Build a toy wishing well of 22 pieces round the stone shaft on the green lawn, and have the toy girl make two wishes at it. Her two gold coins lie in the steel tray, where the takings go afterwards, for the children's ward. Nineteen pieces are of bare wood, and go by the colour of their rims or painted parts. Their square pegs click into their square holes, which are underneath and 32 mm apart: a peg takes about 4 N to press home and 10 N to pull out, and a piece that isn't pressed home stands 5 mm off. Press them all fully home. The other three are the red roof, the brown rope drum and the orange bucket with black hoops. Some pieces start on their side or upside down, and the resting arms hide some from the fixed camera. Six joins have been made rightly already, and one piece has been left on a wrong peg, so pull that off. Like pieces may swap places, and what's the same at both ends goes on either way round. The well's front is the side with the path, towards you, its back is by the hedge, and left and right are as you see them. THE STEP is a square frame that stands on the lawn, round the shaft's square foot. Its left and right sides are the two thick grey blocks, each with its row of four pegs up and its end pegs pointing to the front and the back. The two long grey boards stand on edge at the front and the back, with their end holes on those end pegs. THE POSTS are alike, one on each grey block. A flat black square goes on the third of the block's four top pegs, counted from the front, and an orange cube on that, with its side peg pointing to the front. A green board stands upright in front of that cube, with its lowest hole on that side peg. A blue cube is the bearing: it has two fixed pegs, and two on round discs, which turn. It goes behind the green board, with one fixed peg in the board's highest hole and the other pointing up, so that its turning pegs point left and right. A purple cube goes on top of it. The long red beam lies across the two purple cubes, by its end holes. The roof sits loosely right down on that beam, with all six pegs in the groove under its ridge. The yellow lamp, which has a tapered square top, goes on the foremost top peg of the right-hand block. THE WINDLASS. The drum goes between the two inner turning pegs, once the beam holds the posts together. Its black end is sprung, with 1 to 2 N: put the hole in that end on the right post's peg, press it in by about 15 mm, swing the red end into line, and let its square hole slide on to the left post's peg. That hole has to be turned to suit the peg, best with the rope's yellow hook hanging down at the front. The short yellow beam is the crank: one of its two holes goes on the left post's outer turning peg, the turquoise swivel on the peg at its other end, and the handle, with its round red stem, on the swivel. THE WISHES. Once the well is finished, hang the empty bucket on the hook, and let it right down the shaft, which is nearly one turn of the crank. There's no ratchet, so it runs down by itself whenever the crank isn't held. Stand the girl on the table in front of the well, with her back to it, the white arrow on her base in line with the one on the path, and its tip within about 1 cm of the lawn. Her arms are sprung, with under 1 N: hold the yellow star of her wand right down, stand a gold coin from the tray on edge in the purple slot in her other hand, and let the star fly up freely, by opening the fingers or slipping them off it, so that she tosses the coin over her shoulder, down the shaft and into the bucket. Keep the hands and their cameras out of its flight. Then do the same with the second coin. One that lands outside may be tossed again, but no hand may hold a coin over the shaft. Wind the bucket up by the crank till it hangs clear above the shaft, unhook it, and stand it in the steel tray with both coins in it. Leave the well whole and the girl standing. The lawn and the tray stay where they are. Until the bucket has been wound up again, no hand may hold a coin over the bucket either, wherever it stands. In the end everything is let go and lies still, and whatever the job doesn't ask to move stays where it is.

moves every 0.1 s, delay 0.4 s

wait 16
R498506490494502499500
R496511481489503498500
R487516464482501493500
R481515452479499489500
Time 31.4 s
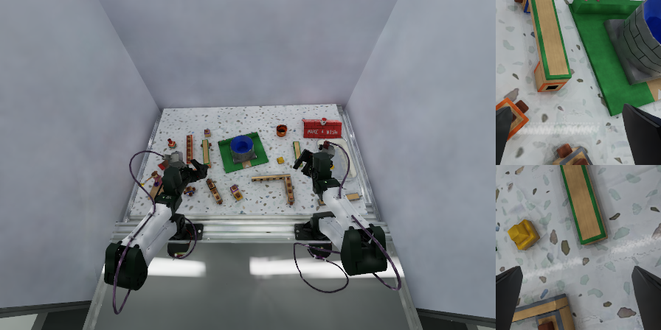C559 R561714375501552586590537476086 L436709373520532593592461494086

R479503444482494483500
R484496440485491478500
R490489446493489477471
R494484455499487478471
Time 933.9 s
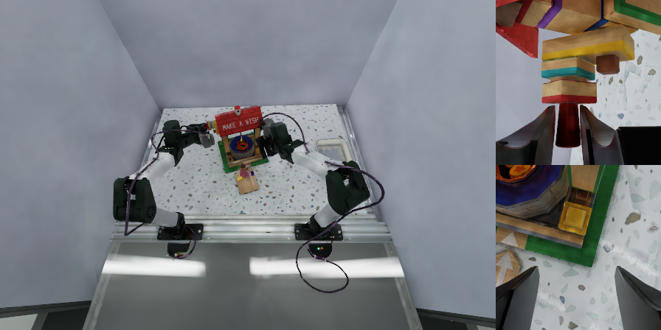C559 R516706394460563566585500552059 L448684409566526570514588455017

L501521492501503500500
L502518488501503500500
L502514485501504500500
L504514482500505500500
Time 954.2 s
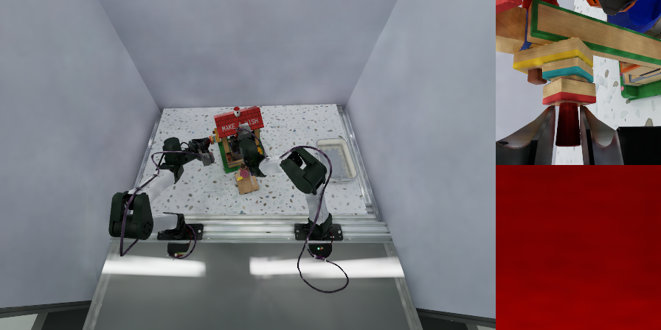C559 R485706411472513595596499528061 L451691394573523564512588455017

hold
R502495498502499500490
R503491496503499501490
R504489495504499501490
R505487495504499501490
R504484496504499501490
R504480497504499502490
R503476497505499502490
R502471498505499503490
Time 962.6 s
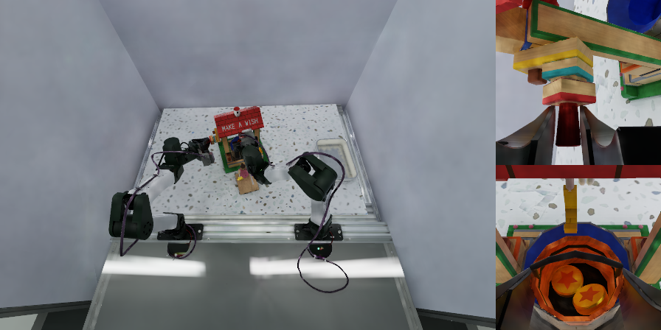C559 R488703401473512595596499528061 L451691394573523564512588455017

R559477502499499500490 L494504490497502500500
R565473513 L488509479493504501500
R567479514499499500490 L474509470488499498500
R566488510497497498490 L466510464484495496500
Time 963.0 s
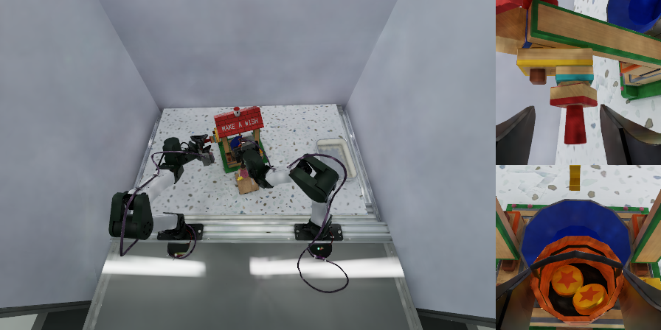C559 R491707396472516595596496529061 L451691394573523564512588455049

R565491504497496497490 L460513471474484490500
R564491501498495497490 L458521479464474485500
R564493499500495498490 L462526483458468480500
R564494499501495498490 L462523485458464479500
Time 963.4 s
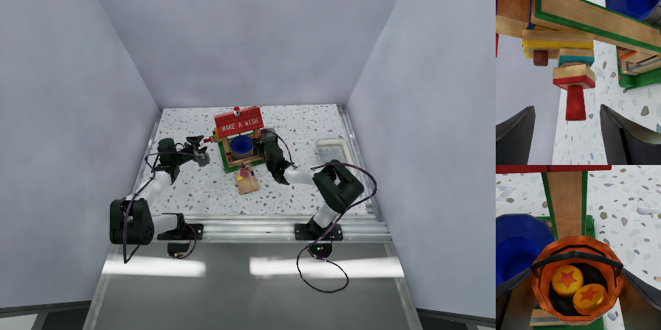C559 R513698401477515596597499523061 L445689391572524566514587453049

R563498500502496498490 L462520481460461479500
R562499501503496498490 L462519478462459479500
R562501503504496498490 L463518474464458479500
R561501504506496497490 L464517470465456480500
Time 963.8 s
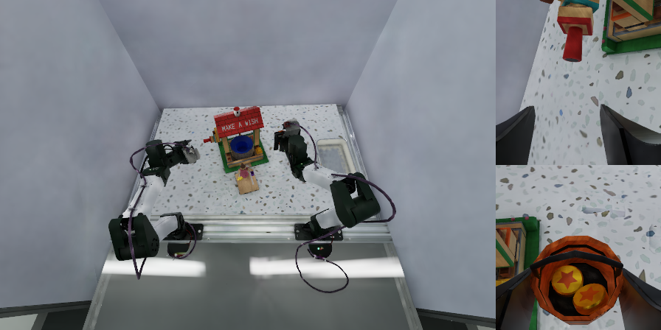C559 R538695404482517597598500518061 L434690387560533573534572440049

R561501506508496497490 L465514466467455480500
R560506508509496496490 L466511463469453481500
R560513504509497495490 L467507461473453483500
R561514500510498494490 L468505459475453484500
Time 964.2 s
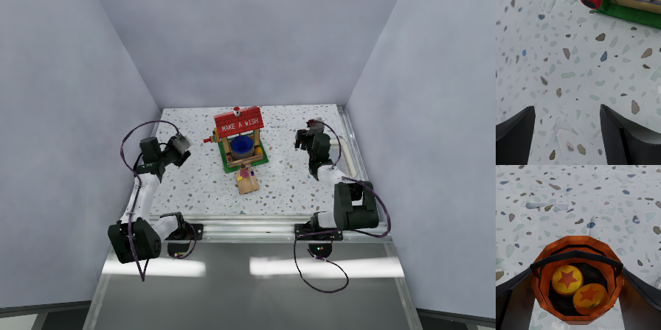C559 R563696406489518598599500511061 L424691383540548578567543439049

R553520497510498493490 L472501460479456487500
R547526496510499493490 L474499462482459489500
R525533495507498494490 L479500466486465491500
R508536495505497496490 L482501470488470493500
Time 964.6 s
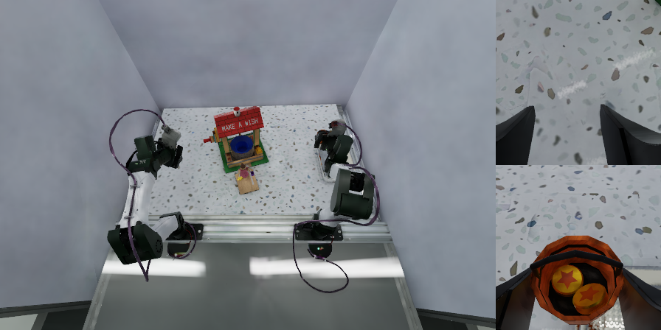C559 R587702408496516599600500504061 L415691377518563576592518464049

R495530494503496497490 L486500477492478495500
R493524494501496498490 L490497484495485497500
R494510495502496497490 L493497489497490499500
R495499497504496497490 L495498492498493500500
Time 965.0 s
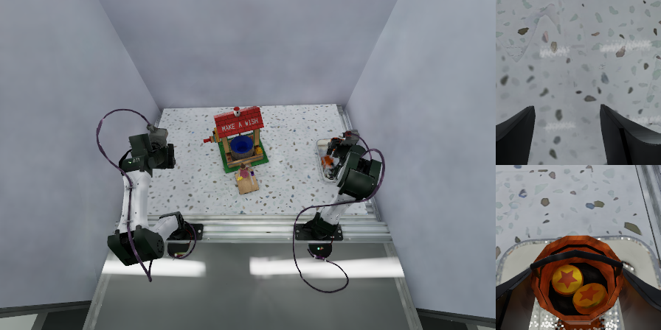C559 R604717406502516599600500498061 L409689370499572569600505496049

R496493499504496496490 L495499493498495500500
R496493498504496497490 L496500494498496500500
R495496497503496497490 L497499494498497501500
R495496497503496497490 L497499495499497501500
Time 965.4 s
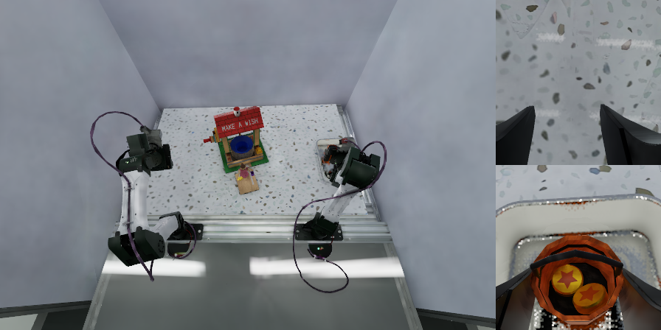C559 R603727404501519598600502498061 L407688367494575566600502508049

R495497497502496497490 L497499495499497501500
R495498497502496498490 L497500495499497501500
R495498497502496498490 L497500495499497501500
R495498497502496498490 L497500495499497501500
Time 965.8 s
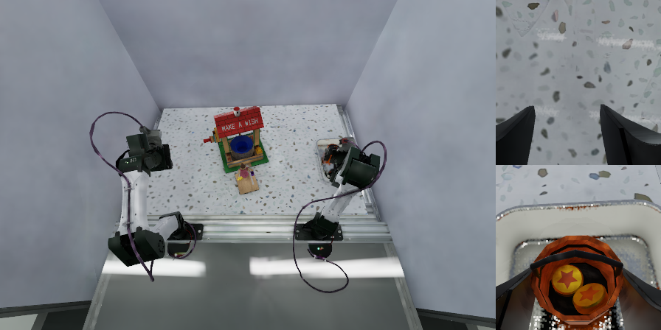C559 R603726405501517599600501499061 L407688366493575565600502509049

R495498497501497498490 L497500495499497500500
R495498497501497498490 L497500495498497500500
R496498497501497498490 L497500495498497500500
R496498497501497498490 L497500496498497500500
R496498497501497498490 L497500497
R496498497501497498490 L497500497
R496499497501497498490 L497500497
R496498497501497498490 L498500497
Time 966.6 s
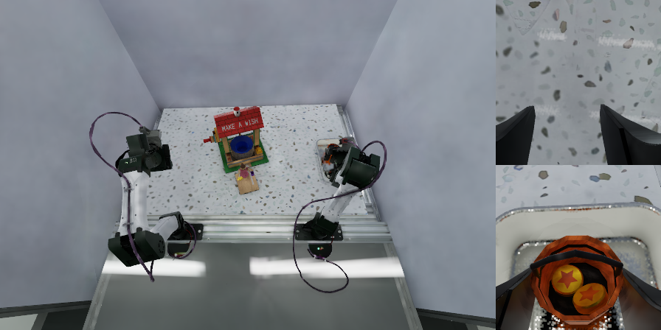C559 R603726405501516599600501499061 L407688366492575565600502509049

R497498497502497498490 L497500497
R498497498502498498490 L497500497
R498497498 L498500497
R499497499 L498500497
R499497499 L498500497
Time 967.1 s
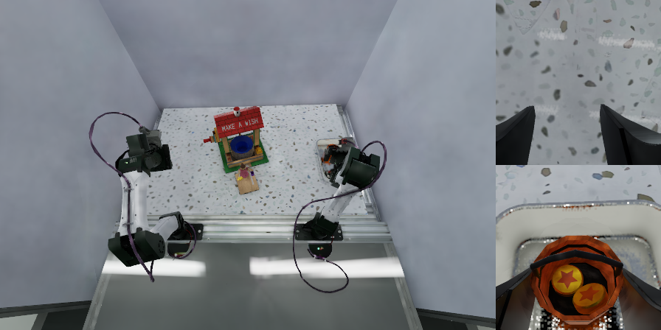C559 R602726404500517599600501500061 L407688366492576565599502510049

R499497499 L498500497
R499497499 L498500497
R500497499 L498500498
R500497499 L498500498
R500497499 L499501499
R499498499
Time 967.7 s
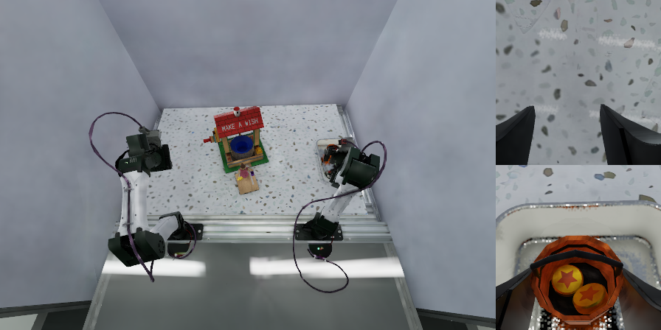C559 R602726404499517599600500501061 L406688366492576565599502511049

R499498499
hold
hold
hold
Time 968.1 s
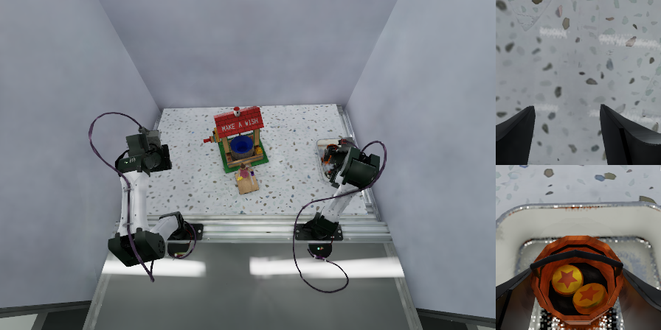C559 R602726404499516599600500501061 L406688365491576564599502511049

hold
hold
hold
hold
hold
